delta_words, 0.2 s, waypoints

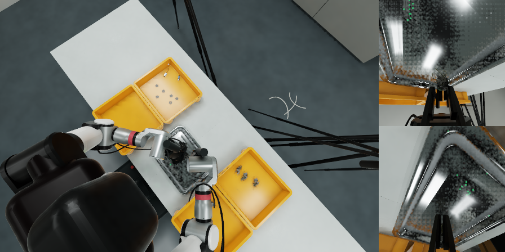R 14 963 -13, 0 100 0, -35 0 -94, 3. L -33 939 5, 22 97 -8, 35 0 94, 19. Camera 1019, 0 98 18, 100 0 0

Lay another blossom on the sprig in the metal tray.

R right 0 tipaway 0 close 3 L right 1 down 1 near 1 tipaway 0 open 15
